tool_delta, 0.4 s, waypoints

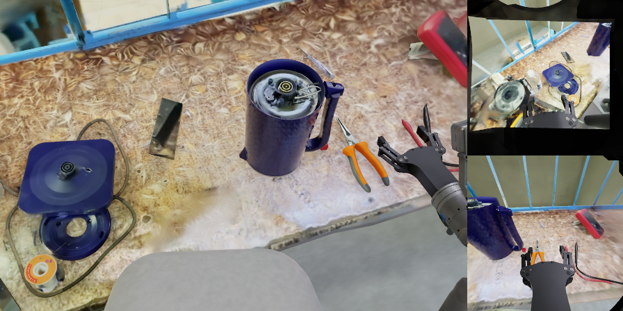R 325 674 453, -26 25 93, 96 -3 28, 72. L -438 564 240, 27 56 79, 93 5 -35, 72. Camera 803, 2 85 52, 100 -3 0

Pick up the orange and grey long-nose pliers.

L511489528499521514500
